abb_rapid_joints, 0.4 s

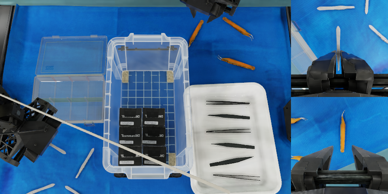R joints -47 23 1 12 71 -115, 290 -144 81, -17 8 -98, 46 89 -1, 36. L joints -8 -25 64 -20 34 35, -67 249 68, -23 -28 -93, -88 48 7, 6. Camera -163 -2 766, 30 2 -95, 2 -100 -1
T_ROB_R: MoveAbsJ [-47.3,23.2,0.8,12.1,71.0,-114.9], vmax, fine, tool0;
T_ROB_R: g_MoveTo 35.8;
T_ROB_L: MoveAbsJ [-7.5,-25.3,64.4,-19.7,34.4,34.5], vmax, fine, tool0;
T_ROB_L: g_MoveTo 6.2;

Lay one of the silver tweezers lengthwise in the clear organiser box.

T_ROB_R: MoveAbsJ [-47.4,22.9,0.9,12.2,71.0,-114.9], vmax, fine, tool0;
T_ROB_R: g_MoveTo 34.8;
T_ROB_L: MoveAbsJ [6.9,-27.4,57.5,-21.7,43.6,29.6], vmax, fine, tool0;
T_ROB_L: g_MoveTo 0.0;
